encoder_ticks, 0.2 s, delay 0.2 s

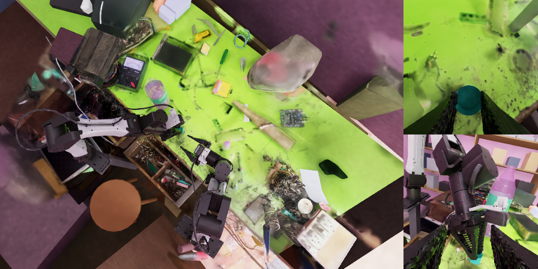R joints 17 110 37 87 -76 2, 289 -47 474, -5 100 4, 98 4 20, 52. L joints -37 98 51 0 9 -11, 325 31 360, 42 -53 -74, -55 -80 25, 29. Camera 198 -189 1506, 15 11 -98, 58 -82 0
2242,3303,2471,3032,1186,2067,52,1627,3166,2624,2043,2150,1918,29

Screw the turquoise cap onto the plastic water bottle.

2264,3293,2508,2983,1209,2027,52,1673,3071,2514,2241,2299,1734,0
